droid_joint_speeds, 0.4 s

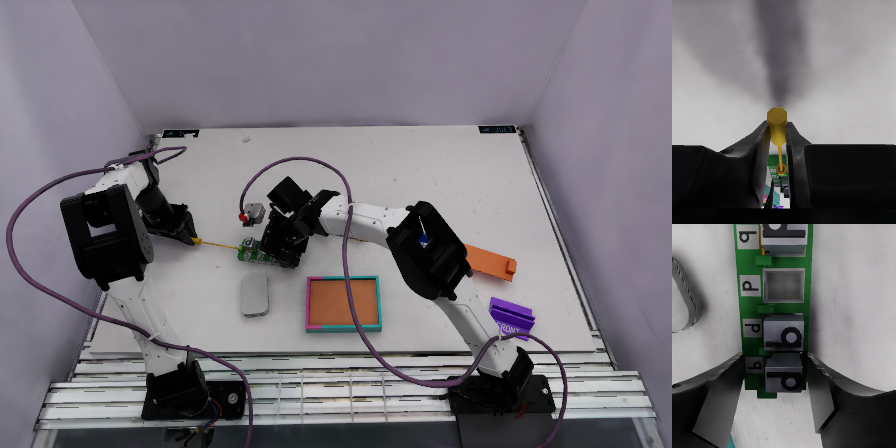R joints 50 135 107 -30 -16 -24, 330 141 23, 11 56 -82, 98 -20 -1, 54. L joints 17 121 91 -60 2 -61, 373 381 33, -1 -3 -100, 98 -21 0, 16. Camera -172 7 881, 56 1 -83, -2 -100 -2

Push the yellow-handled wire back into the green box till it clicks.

[0.00, 0.01, 0.01, -0.01, -0.02, -0.01, 0.85, -0.06, -0.03, -0.05, 0.01, 0.01, -0.06, 0.89]
